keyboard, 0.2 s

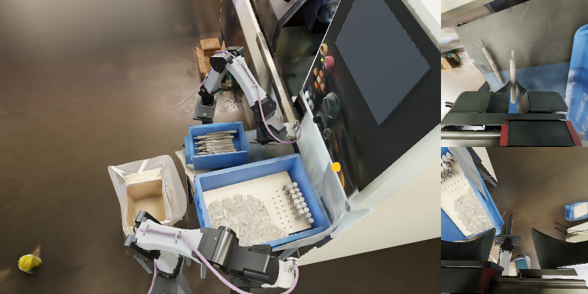R 76 913 153, 45 89 -7, -12 -1 -99, 87. L 192 1170 761, 33 94 11, -1 12 -99, 12. Camera 1223, 0 85 53, 100 0 0

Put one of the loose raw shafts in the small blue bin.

L> a23 r35 w8 j5 x12
